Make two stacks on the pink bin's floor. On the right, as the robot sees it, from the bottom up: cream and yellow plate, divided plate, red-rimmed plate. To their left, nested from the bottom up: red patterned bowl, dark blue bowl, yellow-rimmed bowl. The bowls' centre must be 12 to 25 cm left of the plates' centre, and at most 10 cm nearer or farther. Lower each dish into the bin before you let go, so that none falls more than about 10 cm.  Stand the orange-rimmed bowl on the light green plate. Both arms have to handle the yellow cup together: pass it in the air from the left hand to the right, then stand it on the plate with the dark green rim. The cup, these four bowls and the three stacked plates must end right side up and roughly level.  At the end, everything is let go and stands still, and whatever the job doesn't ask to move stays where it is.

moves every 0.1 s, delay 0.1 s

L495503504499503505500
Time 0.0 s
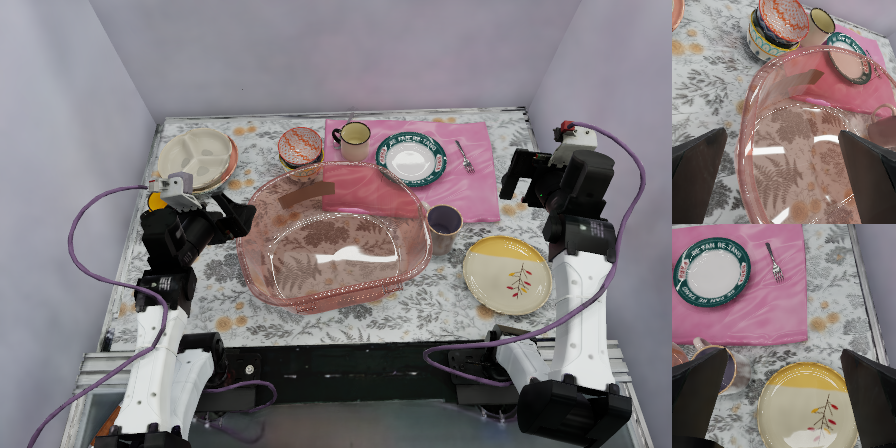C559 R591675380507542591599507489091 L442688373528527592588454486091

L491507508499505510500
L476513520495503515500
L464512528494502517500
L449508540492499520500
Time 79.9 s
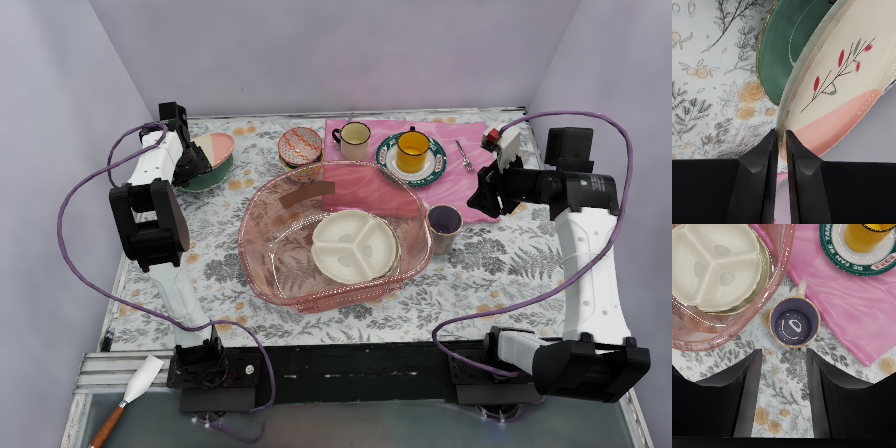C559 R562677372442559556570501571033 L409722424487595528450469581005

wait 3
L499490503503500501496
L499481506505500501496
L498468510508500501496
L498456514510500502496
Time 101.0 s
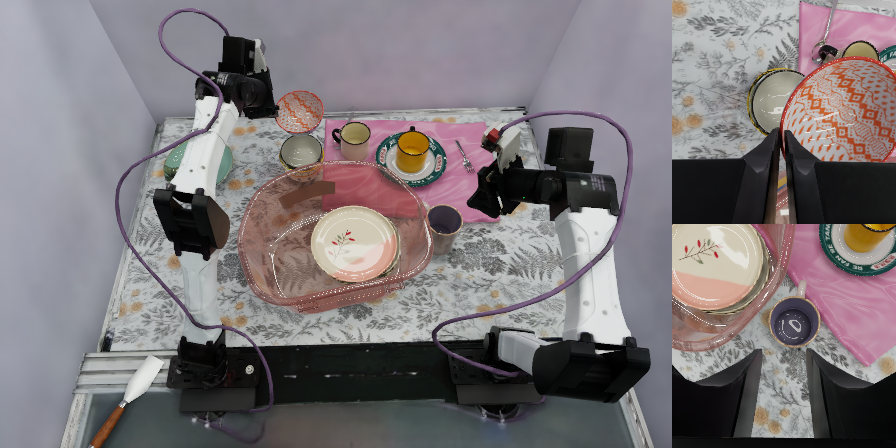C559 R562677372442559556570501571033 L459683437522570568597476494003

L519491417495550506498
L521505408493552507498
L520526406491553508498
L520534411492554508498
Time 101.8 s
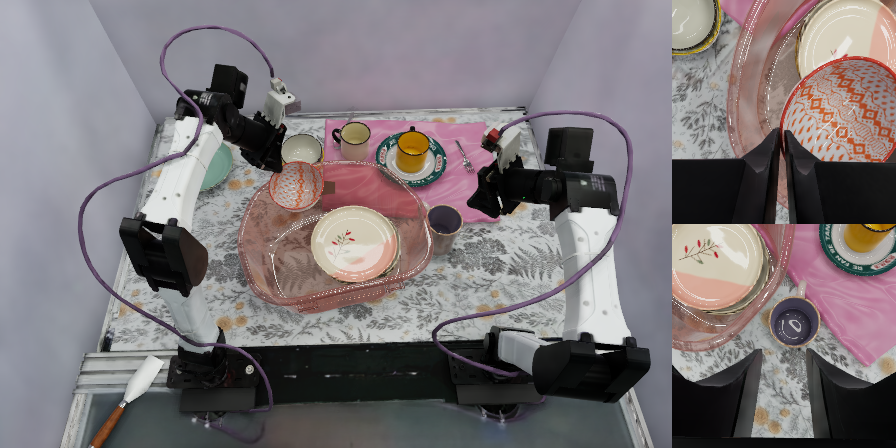C559 R562677372442559556570501571033 L466687395555579525558485420003

L511569449494553505498
L509570453495553504498
L509569458495550504498
L508572461493547504498
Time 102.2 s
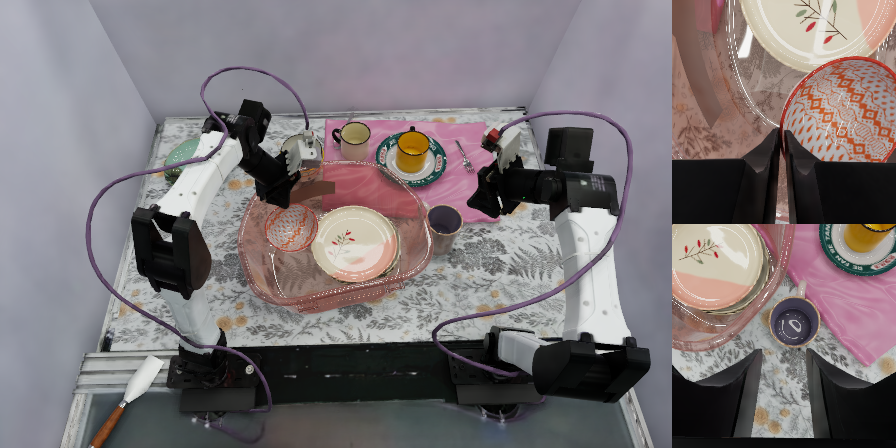C559 R562677372442559556570501571033 L468705383554584499516489402003

L507569468491536504498
L504565474490526503498
L500552479490515503498
L497542481489508502498
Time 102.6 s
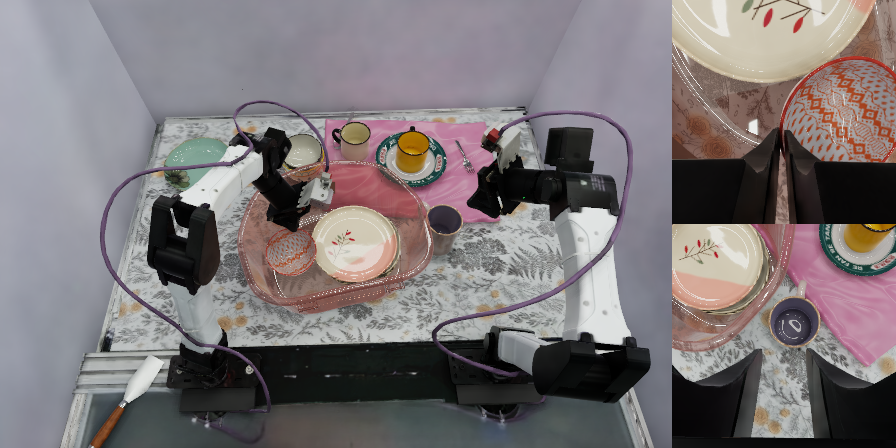C559 R562677372442559556570501571033 L472721377549586483484490402003

L496530480488504503498
L495524478486503503498
L496520478486503503498
L496519478486503503498
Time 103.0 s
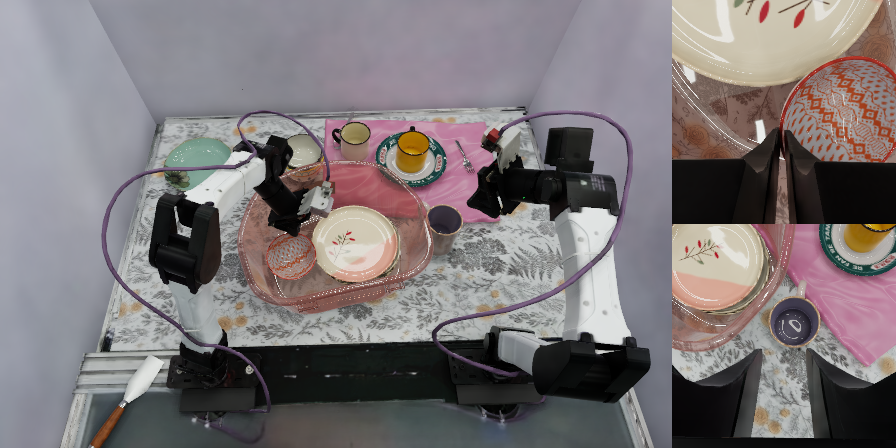C559 R562677372442559556570501571033 L471725377549586483481491402003

L496519478485503503498
L496519478485503503498
L496519478485503503498
L496516479486502503498
L497509481489501502498
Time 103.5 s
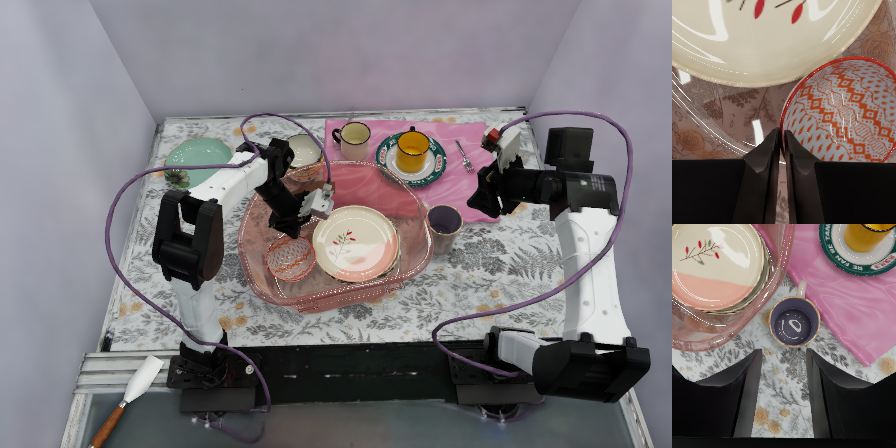C559 R562677372442559556570501571033 L471728376547586479480487403003

L498501483492500501498
L499499487494500501498
L500498490495500500498
L501498494
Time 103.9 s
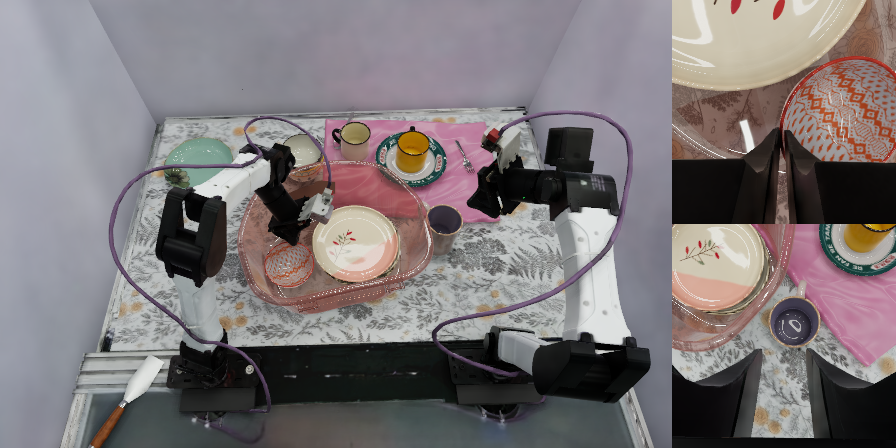C559 R562677372442559556570501571033 L470730373545585473479481404003

L501499498
hold
hold
L500499502
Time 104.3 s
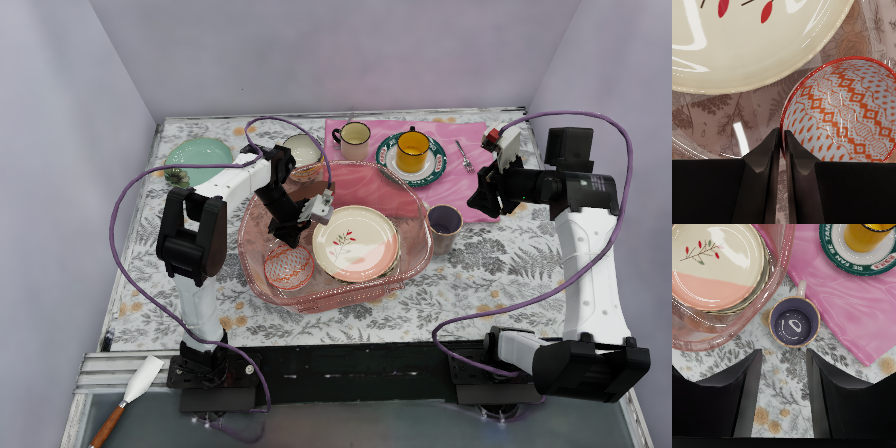C559 R562677372442559556570501571033 L471730371546584471479478405003

L500499502
L500499502
L500499502
L500499502
L500499502
L500499502
L500499502501500500519
L500499502501500500519
L500499502501500500517
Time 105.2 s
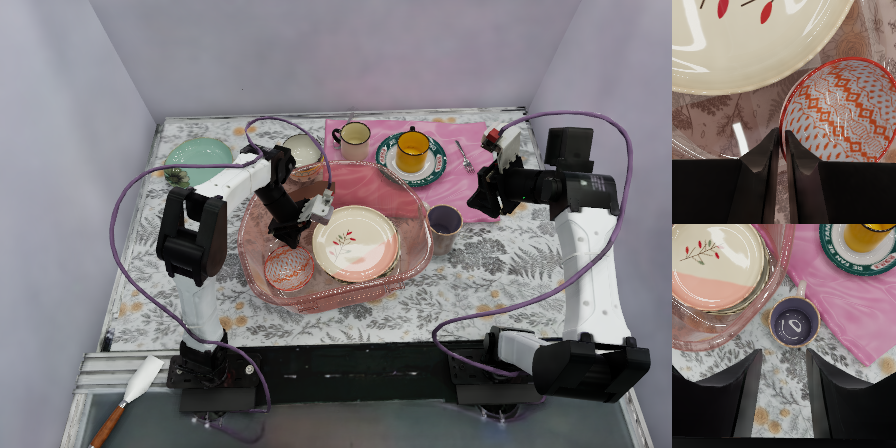C559 R562677372442559556570501571033 L471730371546584470479478405012

L500499503
L499500503
L500500503
L500500503
L499499502
L499499501
L498489501500500501500
L498480500499499502500
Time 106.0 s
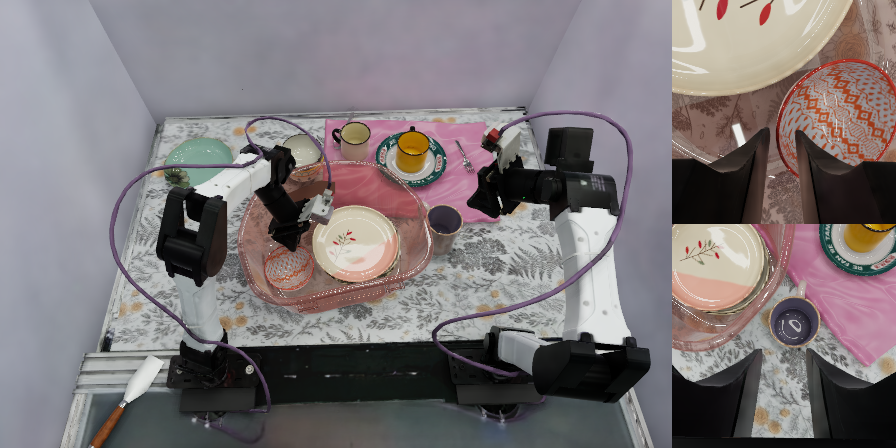C559 R562677372442559556570501571033 L471730371546584470479477405021

L499461510502493502500
L500449517504487503500
L500435530509476502500
L500425538513467501500
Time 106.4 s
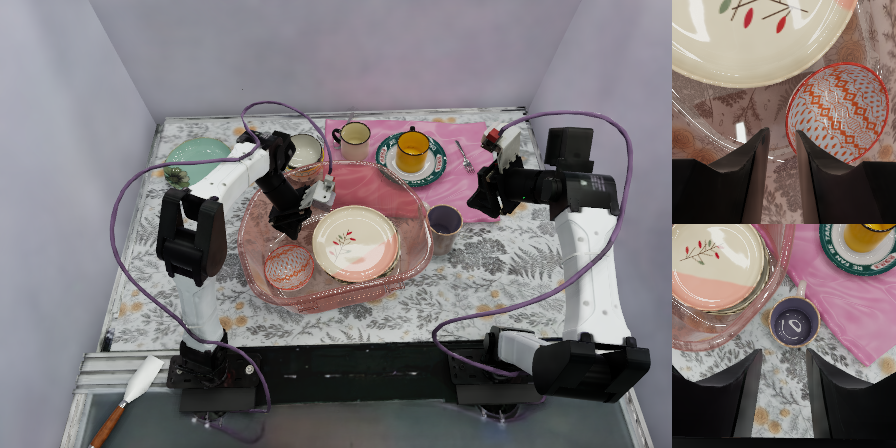C559 R562677372442559556570501571033 L473719376548584476484481403021

L493427551514458501500
L486432561513452501500
L478450575508449499500
L473467586505448498500
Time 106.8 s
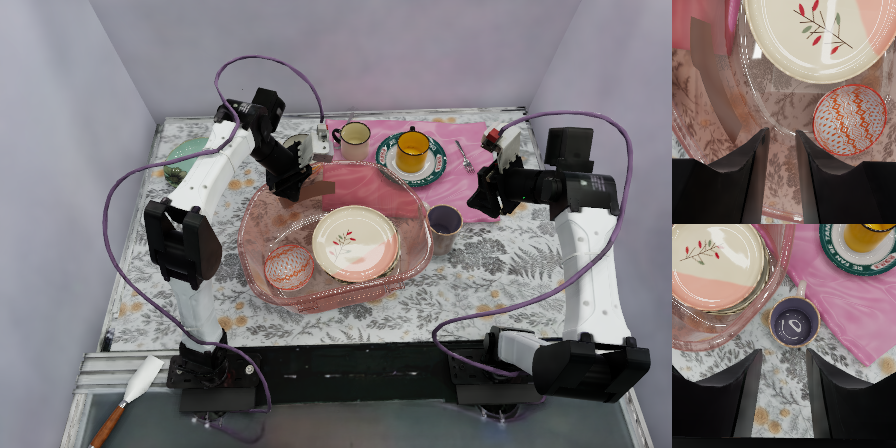C559 R562677372442559556570501571033 L473696391553584506519495402021

L471496596503448497500
L471517599503447497500
L473533596505447498500
L475534597511447498500
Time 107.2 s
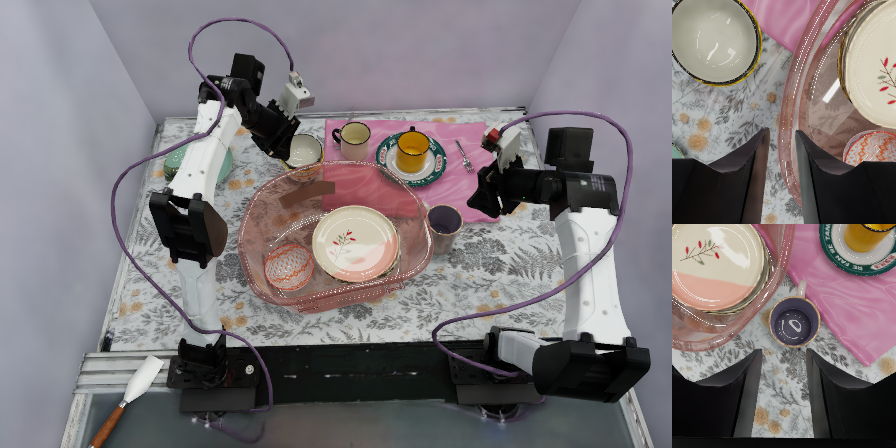C559 R562677372442559556570501571033 L466694415546583532561496421021

L477531591515452499500
L478529585517457499500
L480528565514467500500
L483528550511476500500
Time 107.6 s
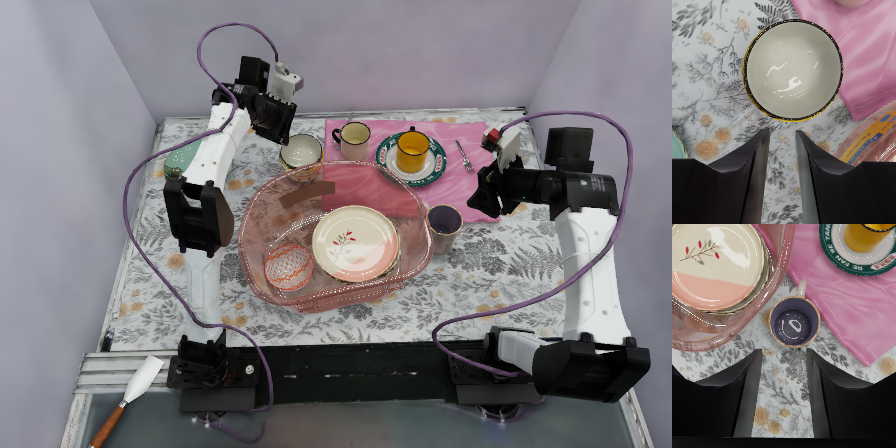C559 R562677372442559556570501571033 L462705436530580552587500451021

L486519534509484501500
L489508526508488501500
L490503521507491501500
L491502518506493501500
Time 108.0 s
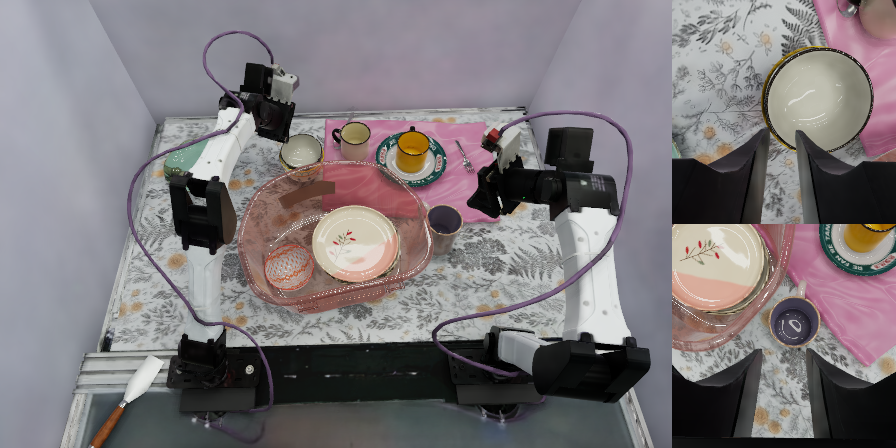C559 R562677372442559556570501571033 L460710442524578558592501461021

L491503516505494502500
L491503515505494502500
L492503514505495502500
L494501511504496501500
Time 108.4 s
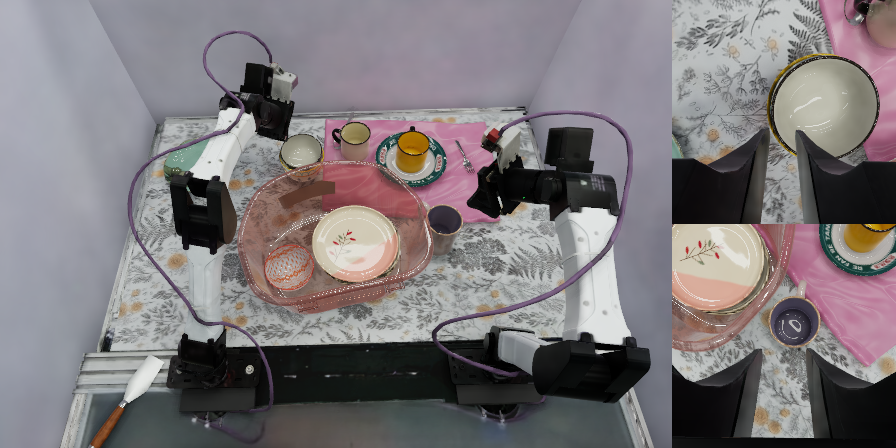C559 R562677372442559556570501571033 L459710444522577560593502464021

L496501506503498500500
L499502502
L500502500
L501498499
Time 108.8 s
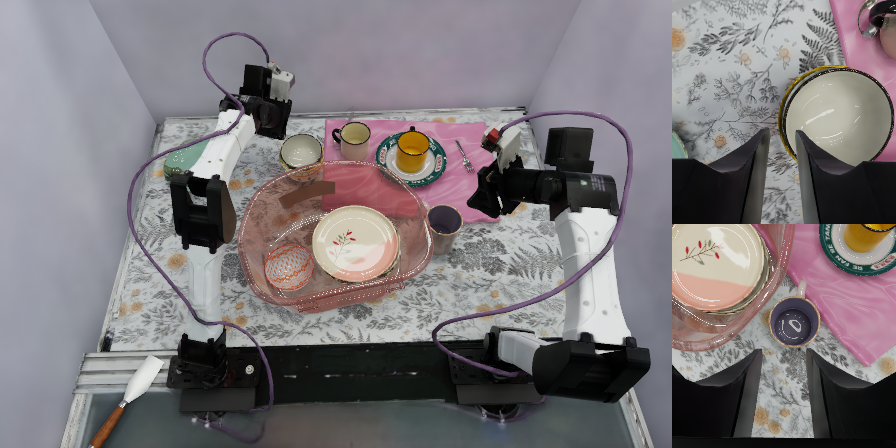C559 R562677372442559556570501571033 L458712446519575563594504467021

L502495499
L502495499
L502496499
L501496499
L501496499
L501496499
L501496499
L500503499499498500511
L500510498498495500511
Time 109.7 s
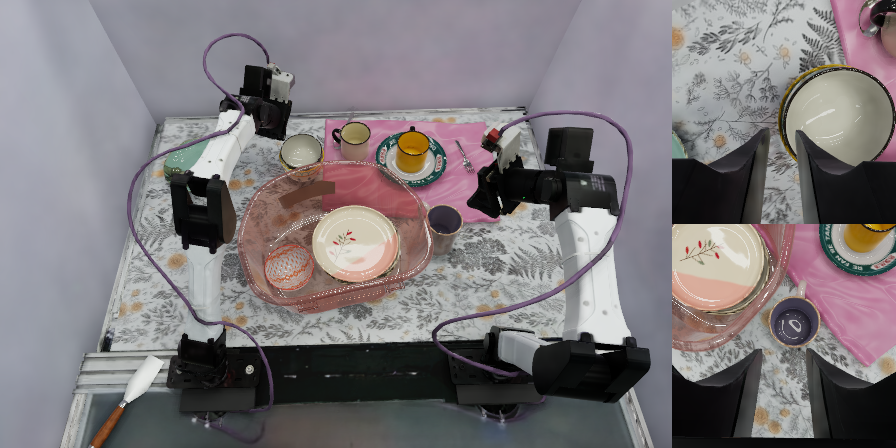C559 R562677372442559556570501571033 L458712446519575563594504467022

L500518498497493500508
L500526498496492500500
L500526500497493500500
L501525502498495500500
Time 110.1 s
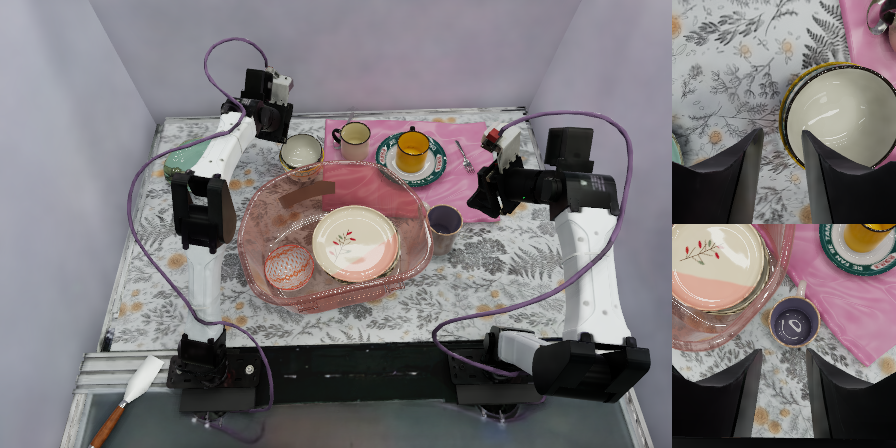C559 R562677372442559556570501571033 L457715446516577562596502472031

L502524503
L503525503
L503522501
L503519501
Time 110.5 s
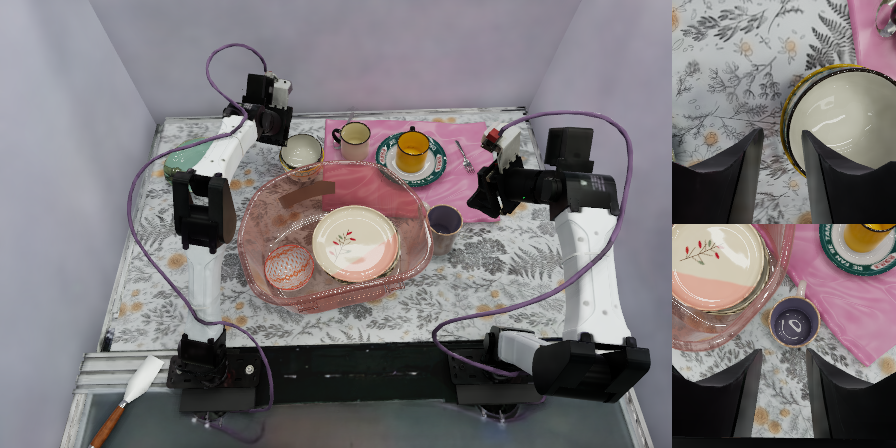C559 R562677372442559556570501571033 L457718446515576563597502475031

L503517500
L503516500
L503516499
L502517498
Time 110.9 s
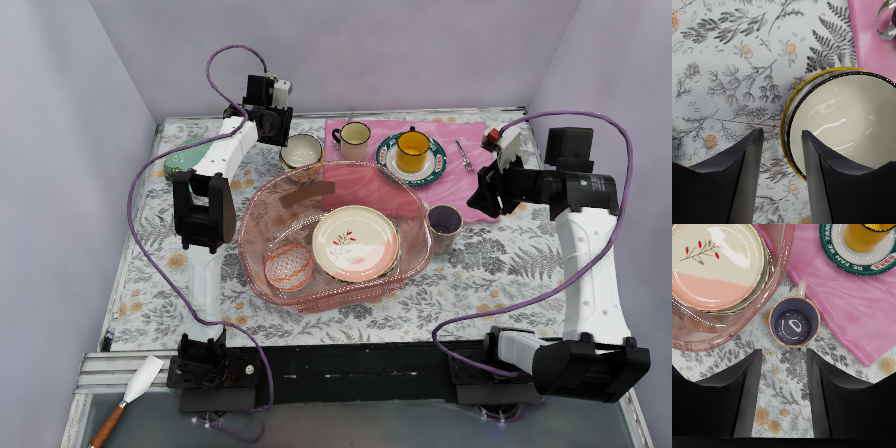C559 R562677372442559556570501571033 L457719447515576564597502475031

L502516498
L502512498
L502505499
hold
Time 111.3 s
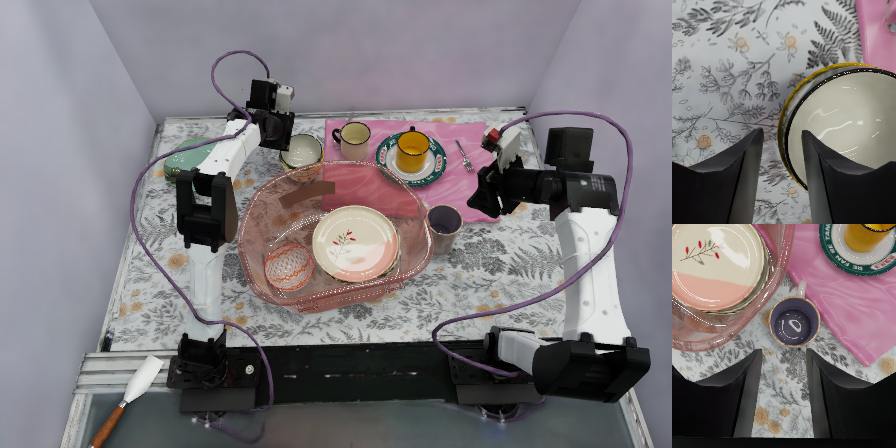C559 R562677372442559556570501571033 L457724446514578561597502475031

L500496501
L499496501
L499496501
L499496501
L499496500
L500496500
L500496501
L499496501
L499496501
L500496500501500500469
L500497500501500500469
